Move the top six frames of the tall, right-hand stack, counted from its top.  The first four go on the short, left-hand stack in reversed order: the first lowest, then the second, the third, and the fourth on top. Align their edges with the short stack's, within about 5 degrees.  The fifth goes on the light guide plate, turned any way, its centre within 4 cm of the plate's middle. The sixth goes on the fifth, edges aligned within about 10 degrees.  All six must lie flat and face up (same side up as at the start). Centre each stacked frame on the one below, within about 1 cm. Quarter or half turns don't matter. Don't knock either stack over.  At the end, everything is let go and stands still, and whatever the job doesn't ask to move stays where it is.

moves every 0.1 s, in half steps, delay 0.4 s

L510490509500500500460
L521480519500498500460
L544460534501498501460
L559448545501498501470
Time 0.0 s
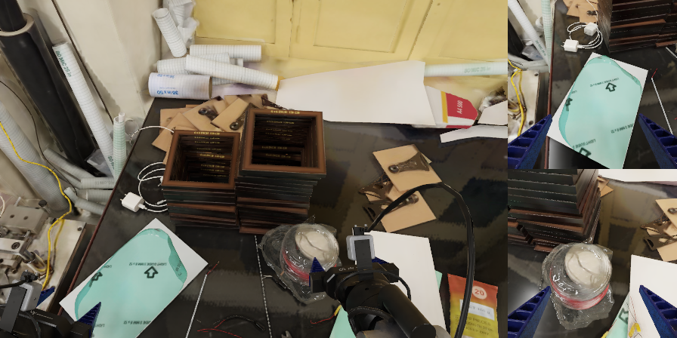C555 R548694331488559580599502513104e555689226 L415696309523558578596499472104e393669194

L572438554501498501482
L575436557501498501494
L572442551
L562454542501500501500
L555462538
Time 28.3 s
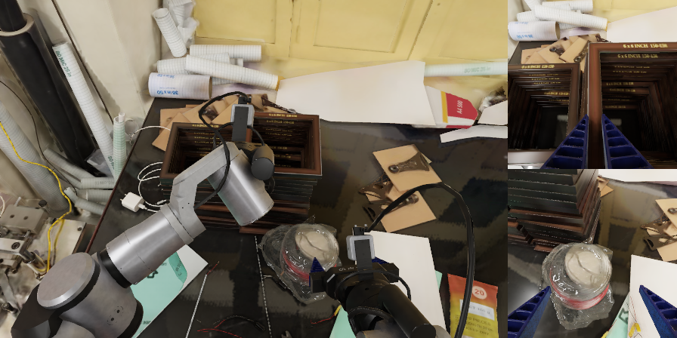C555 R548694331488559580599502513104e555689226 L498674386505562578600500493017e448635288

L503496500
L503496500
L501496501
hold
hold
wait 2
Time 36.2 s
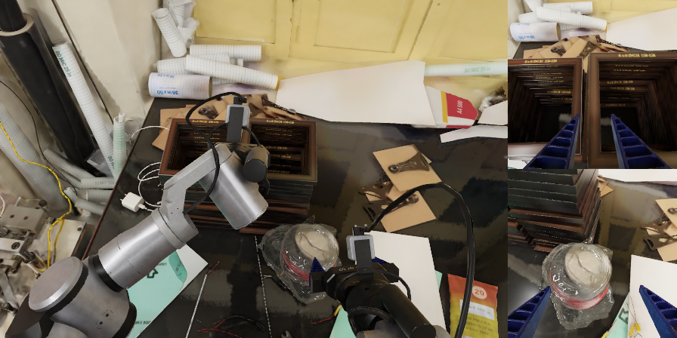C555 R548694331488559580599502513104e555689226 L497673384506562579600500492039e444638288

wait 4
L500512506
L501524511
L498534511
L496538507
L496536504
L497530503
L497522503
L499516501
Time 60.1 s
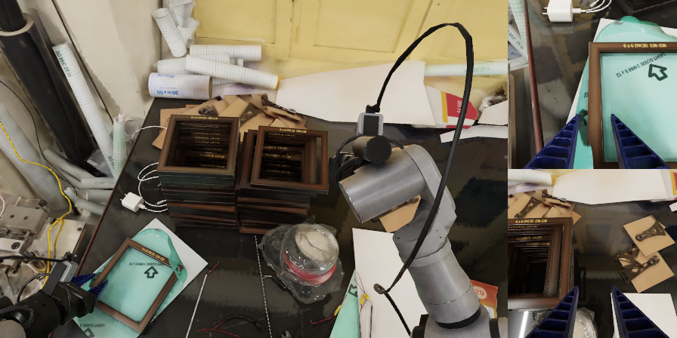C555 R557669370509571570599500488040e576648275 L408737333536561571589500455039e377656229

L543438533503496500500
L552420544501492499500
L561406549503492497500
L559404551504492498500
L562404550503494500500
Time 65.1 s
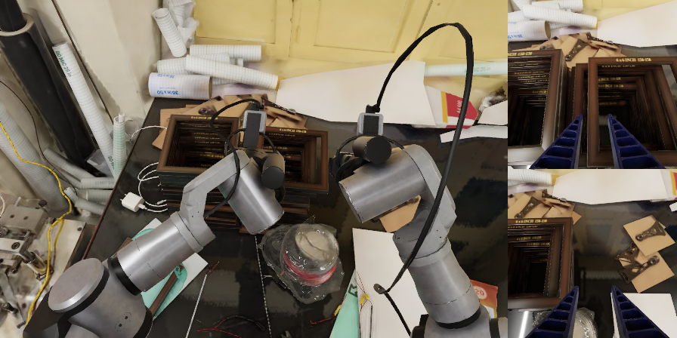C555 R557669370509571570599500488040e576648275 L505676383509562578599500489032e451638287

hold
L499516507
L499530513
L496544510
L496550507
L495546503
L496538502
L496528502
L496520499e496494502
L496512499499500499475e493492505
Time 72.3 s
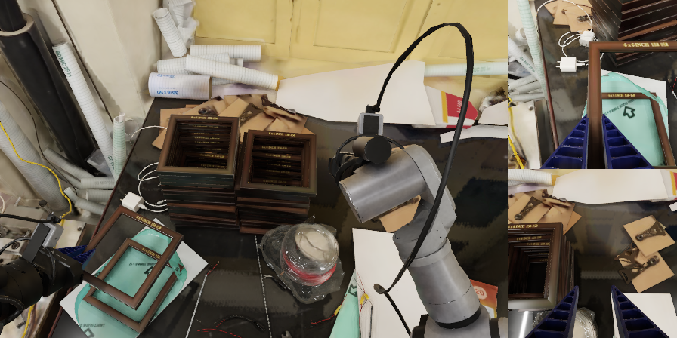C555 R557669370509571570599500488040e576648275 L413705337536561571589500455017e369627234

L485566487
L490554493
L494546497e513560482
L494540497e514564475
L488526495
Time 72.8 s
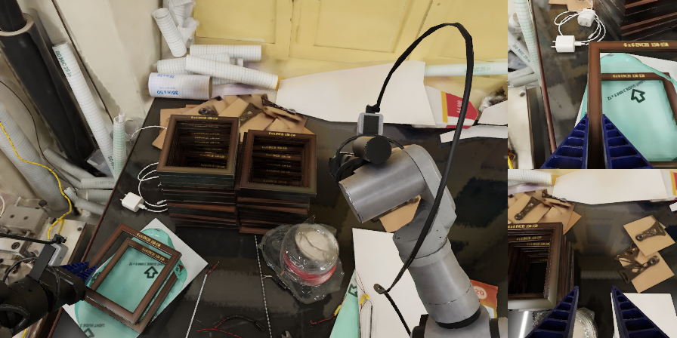C555 R557669370509571570599500488040e576648275 L409720334536561570589500455017e370635234

L493522499
L497522497
L497522497
L497516497
L498514496
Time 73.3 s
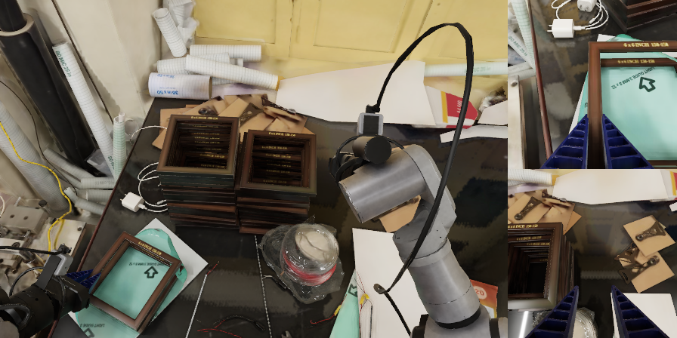C555 R557669370509571570599500488040e576648275 L408729334536561571589500455017e372646232

L497512497
L497512497
L497512497
L498514496
L497510495
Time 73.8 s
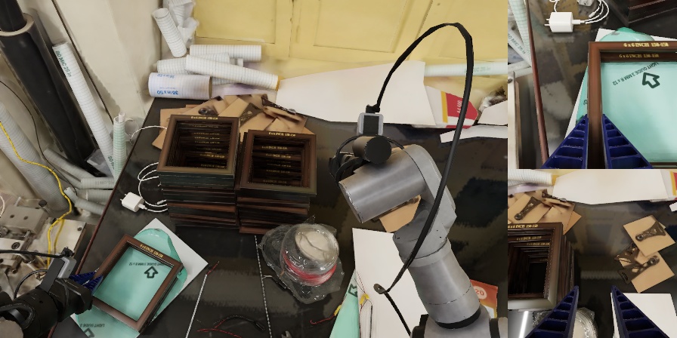C555 R557669370509571570599500488040e576648275 L409733334536561571589500455017e374650231

L497506497
L497504497
hold
hold
hold
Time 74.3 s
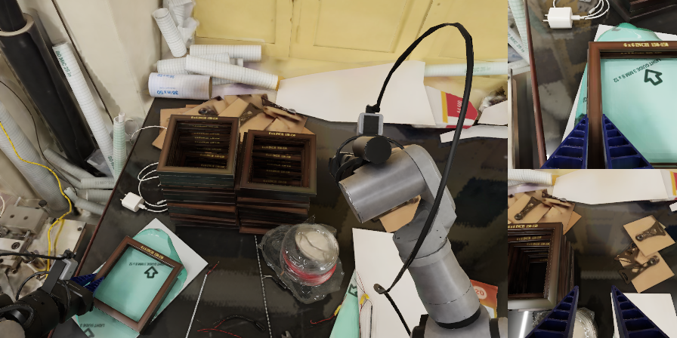C555 R557669370509571570599500488040e576648275 L408735333536561571589500455017e375652231

hold
L500502497500502500527
L500502497500502500527
L497500500500498500520
hold
L504496501
L504498501
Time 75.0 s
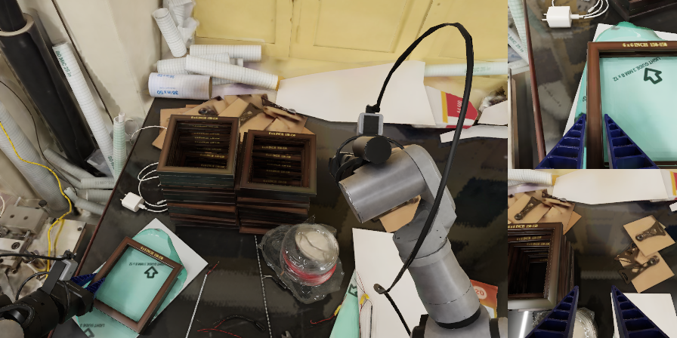C555 R557669370509571570599500488040e576648275 L408735333536561570589500454032e375653230

hold
L501486501
L501472501
L500448500
L501436496
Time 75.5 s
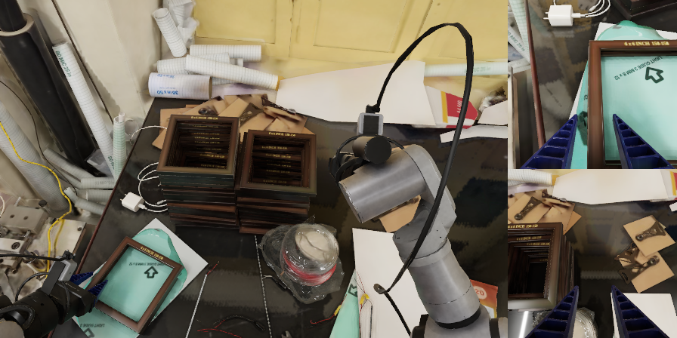C555 R557669370509571570599500488040e576648275 L408736333536561571589500455044e375651230

L501430493
L502432489
L502448489
L502466489e494468492
L501486493e497490492
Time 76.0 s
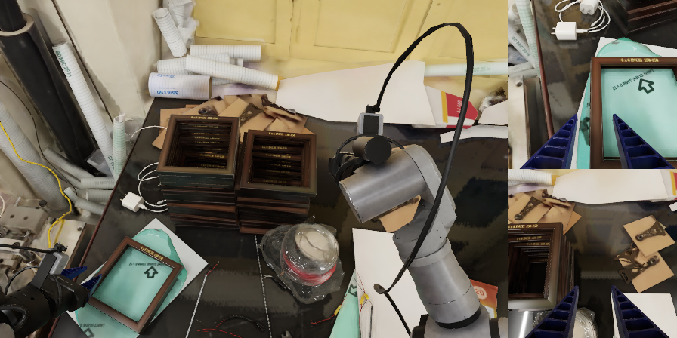C555 R557669370509571570599500488040e576648275 L407724333535561571590500456044e371641232

L500496497
L498502496
L498502496
hold
hold
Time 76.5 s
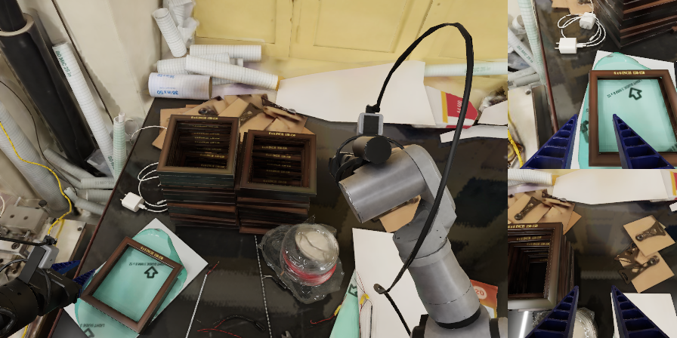C555 R557669370509571570599500488040e576648275 L408714332536561571589500455044e368630231

hold
hold
hold
hold
hold
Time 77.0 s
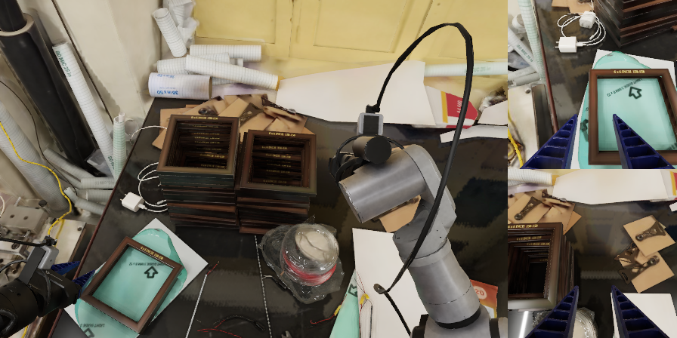C555 R557669370509571570599500488040e576648275 L408714331536561571589500455044e368630231

hold
hold
hold
hold
hold
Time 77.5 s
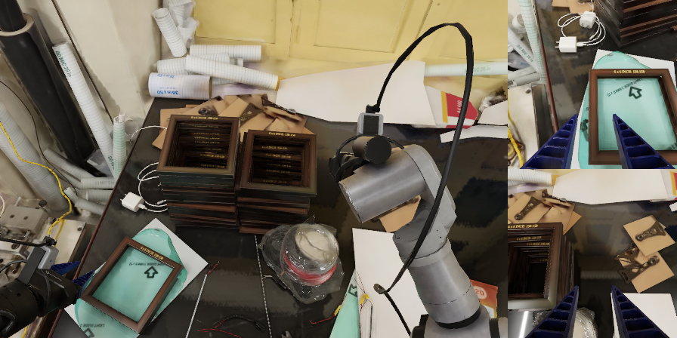C555 R557669370509571570599500488040e576648275 L408714331536561571589500455044e368630231

hold
hold
hold
hold
hold
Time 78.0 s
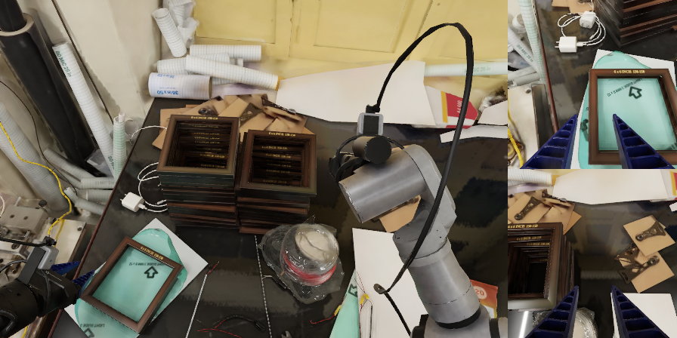C555 R557669370509571570599500488040e576648275 L408714331536561571589500455044e368630231

done
